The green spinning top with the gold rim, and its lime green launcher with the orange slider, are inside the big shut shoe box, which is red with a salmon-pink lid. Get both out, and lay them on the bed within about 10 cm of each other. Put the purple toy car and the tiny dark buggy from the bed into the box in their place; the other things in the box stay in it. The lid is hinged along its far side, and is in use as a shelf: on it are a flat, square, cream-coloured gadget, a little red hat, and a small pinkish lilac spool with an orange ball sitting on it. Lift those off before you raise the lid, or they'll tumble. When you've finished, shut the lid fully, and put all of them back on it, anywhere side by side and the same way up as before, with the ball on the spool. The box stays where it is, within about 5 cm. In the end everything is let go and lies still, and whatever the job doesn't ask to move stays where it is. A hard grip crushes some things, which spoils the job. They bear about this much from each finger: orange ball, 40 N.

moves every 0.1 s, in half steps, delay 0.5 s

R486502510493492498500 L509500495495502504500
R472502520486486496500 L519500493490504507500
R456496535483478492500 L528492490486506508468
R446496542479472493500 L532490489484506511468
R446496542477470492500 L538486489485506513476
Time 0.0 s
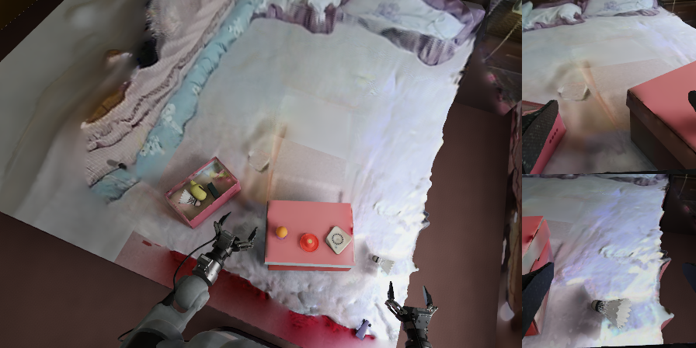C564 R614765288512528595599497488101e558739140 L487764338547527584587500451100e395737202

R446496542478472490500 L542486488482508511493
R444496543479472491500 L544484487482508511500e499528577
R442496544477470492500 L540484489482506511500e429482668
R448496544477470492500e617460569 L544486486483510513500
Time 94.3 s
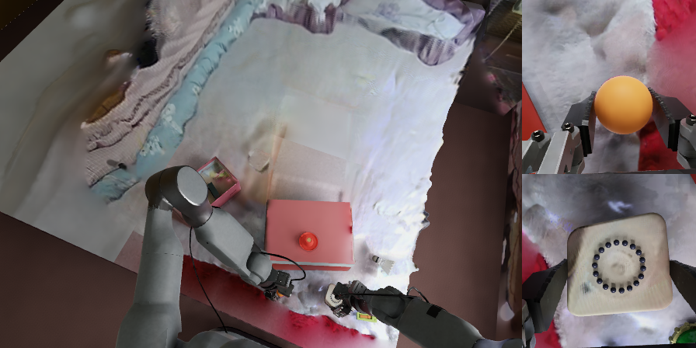C564 R566809278474595515552500586081e627668224 L517809281527595488464499407041e443668323

R501426598504490501490 L506426594
R503454597504492499490 L507454598505498496490
R502476589504494499490 L507476591505498496490
R500486581502494499490 L504486580e504482493
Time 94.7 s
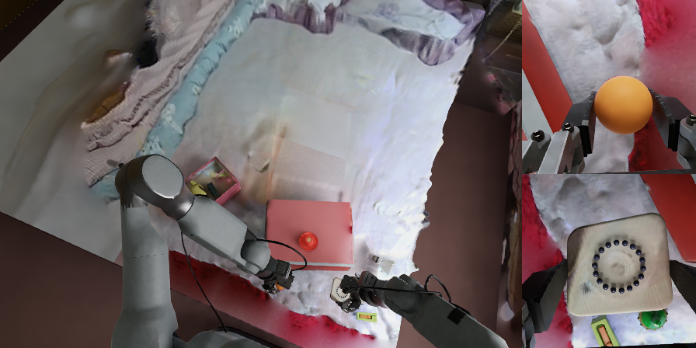C564 R567788283472595512545501589081e627658218 L516787287527595487463498407041e434652320

R504492551 L505490555e509482493
R501494554502496499490 L503494555
R495498564501494502490 L503496563
R498494580504494501490 L505498582
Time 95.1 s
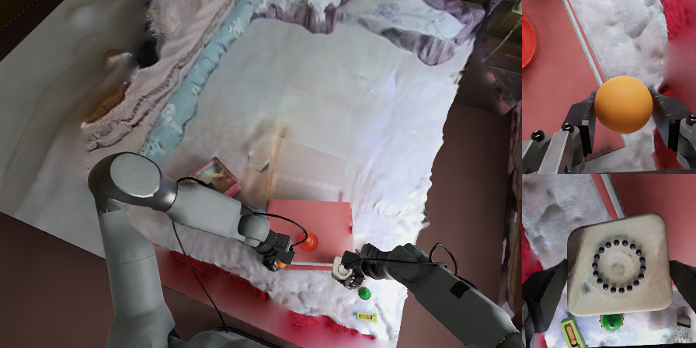C564 R566778300471595512539501592081e623652227 L516778303528595487463498407041e428642315

R503496555 L505500553
R501508541502498499490 L503512539
R496518537 L505520532
R496520537500496500490e490530530 L504522534e505526511
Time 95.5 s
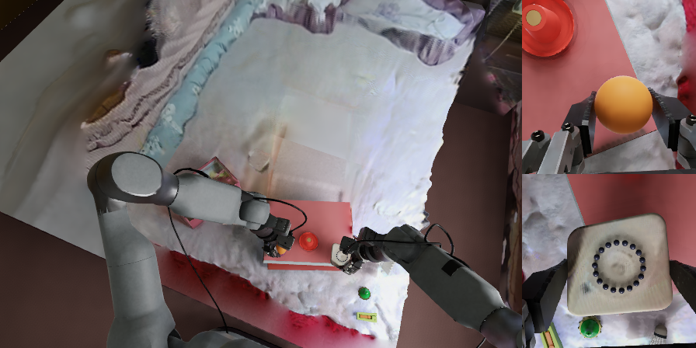C564 R565777311471595510535501594081e619652236 L516776314529595488463499407041e430641315

R499514532e494528523 L503518526e503524510
R498510530 L506512521
R499504519 L506506515
R498506509 L506506507
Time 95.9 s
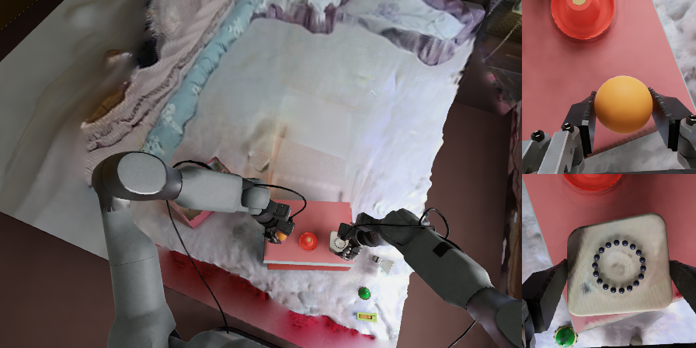C564 R565779320471595510533500594081e616655244 L517779323529595488464500407041e431643316

R500510506 L506510500
R497512505 L506512500
R500512506 L507512502
R500510506 L507512502
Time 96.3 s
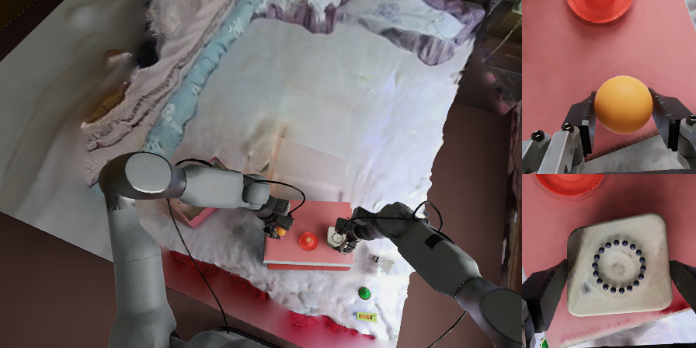C564 R565782324471595510532500595081e614659248 L516782327528595488464499407041e432646318

R500506506 L507508502
R500502506 L505500503
R500500506 L505496503
R501500504 L505496503
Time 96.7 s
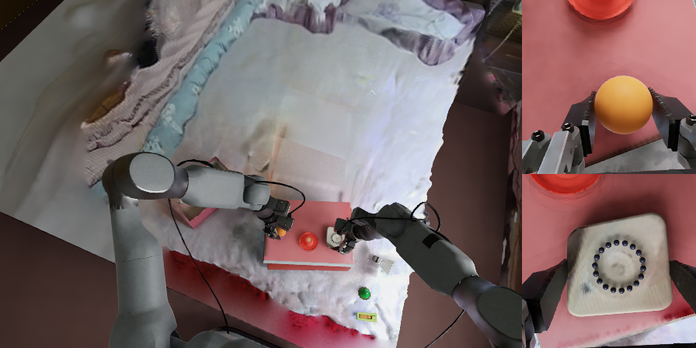C564 R564785324471595510532500595081e614660249 L517785327528595488464499407041e433648318

R501498504 L505496503
R501498504 L505496503
R501498504 L505496503
L502498501
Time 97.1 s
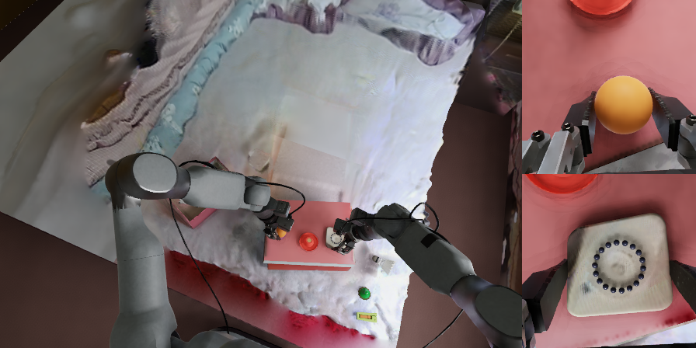C564 R564786325471595510532500595081e614661249 L517786327528595488464499407041e434649319

L502498501
hold
hold
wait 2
R500500500500498500519 L500500500498500501528
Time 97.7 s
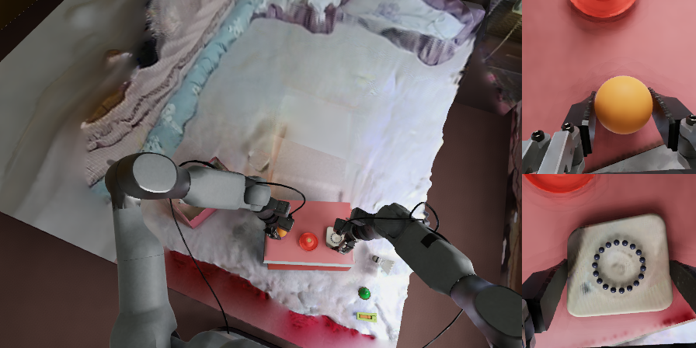C564 R564786325471595510532500595081e614661249 L517786327529595489463500407041e434649319

R500500500500498500519 L500500500498500501528
R500500500500500500516 L501500502500500500521
R499500498500500500505 L499500498500500500507
R503476497 L496476499
R507454496 L492450502
R524432495 L488424510
R534424488 L484412509
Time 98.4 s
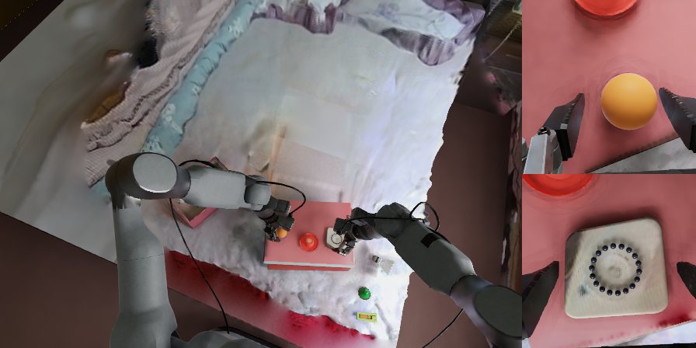C564 R564786325471595510532500595099e614660249 L517786328529595488463500407067e433648319

R546424487 L465418516e437466468
R548430484e525480447 L446430524e428476466
R534454488e518494462 L459458518
R513476496 L478480510
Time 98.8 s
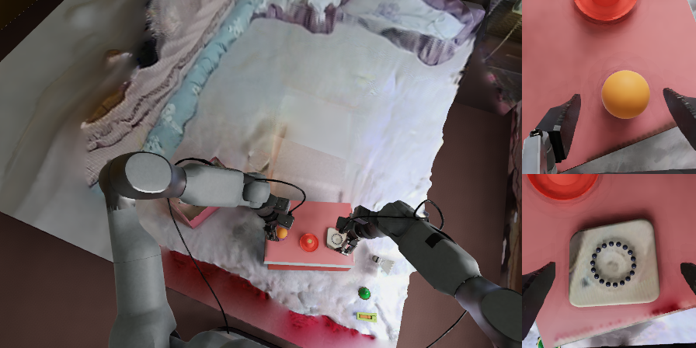C564 R566777324470595510531500595099e615657246 L516777328529595488463499407068e429644316

R505488495 L484494502
R507490496 L485494506
R509490495 L483494507
R509490495 L483494507
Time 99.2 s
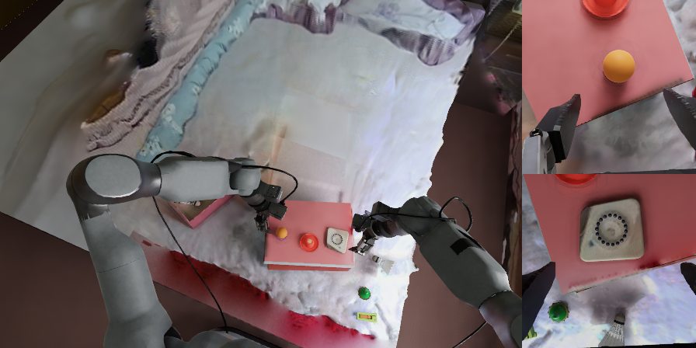C564 R575764322471595510532500595099e618651238 L509763331529595489464500407068e420638311

R509492495 L487496506
R505496496 L492498502
L494500502
L496500501
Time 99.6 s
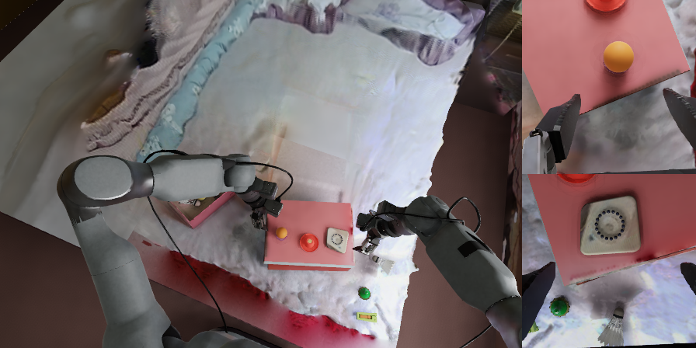C564 R576762321471595510532500595099e619650236 L506762332529595488463500407068e417637309

hold
hold
hold
hold
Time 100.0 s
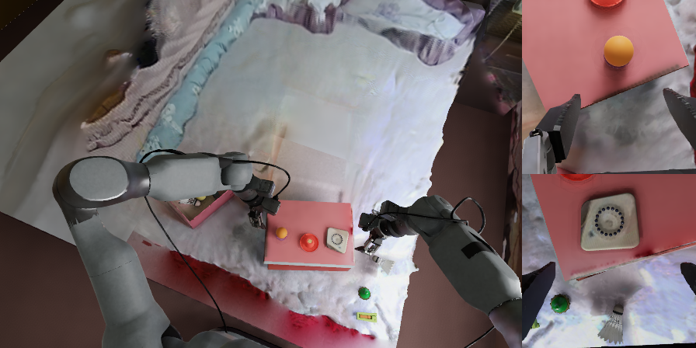C564 R577761321471595510532500595099e619650235 L505761332529595488463500407068e416636309

hold
hold
hold
hold
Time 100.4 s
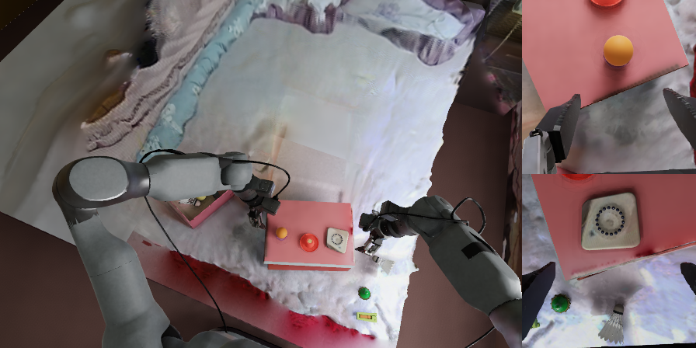C564 R577761321471595510532500595099e620650235 L505761332529595488463500407068e416636309

hold
hold
hold
hold
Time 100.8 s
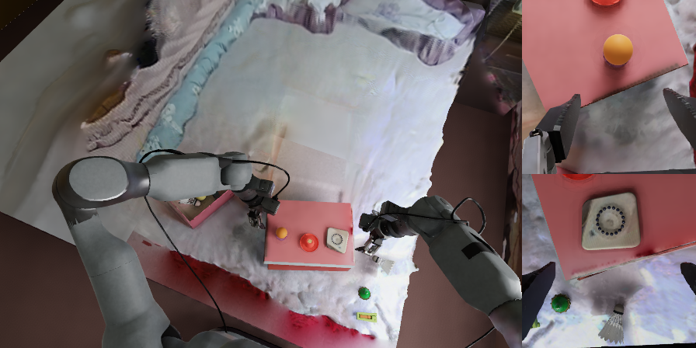C564 R577761321471595510532500595099e620650235 L505761332529595488463500407068e416636309

hold
hold
hold
hold
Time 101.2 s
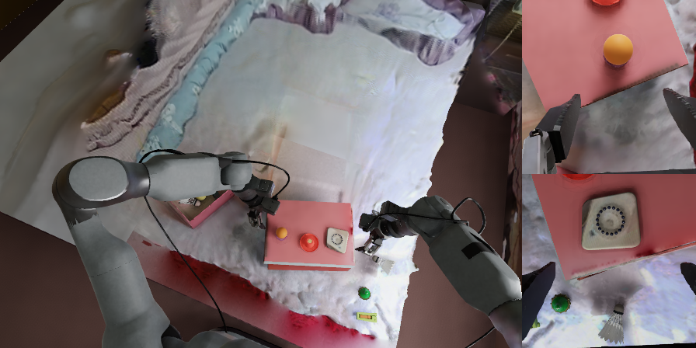C564 R577761321471595510532500595099e620650235 L505761332529595488463500407068e416636309

done
